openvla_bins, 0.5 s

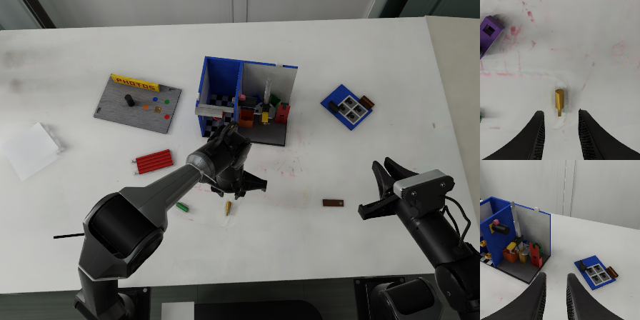R 257 13 694, -29 -70 65, 95 -29 11, 16. L -24 76 918, -3 47 88, 98 17 -6, 27. Camera 957, 1 -35 -94

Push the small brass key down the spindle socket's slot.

128 128 128 128 128 128 42 128 128 128 127 128 128 69
